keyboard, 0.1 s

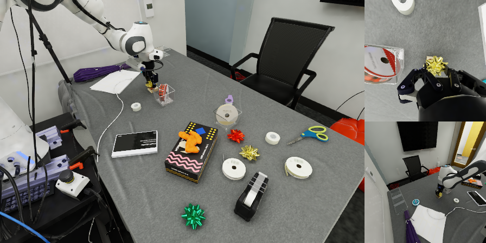R -219 569 959, -2 100 2, -66 -2 75, 57. Camera 611, -4 68 73, 100 5 0

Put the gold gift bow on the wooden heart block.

> x40
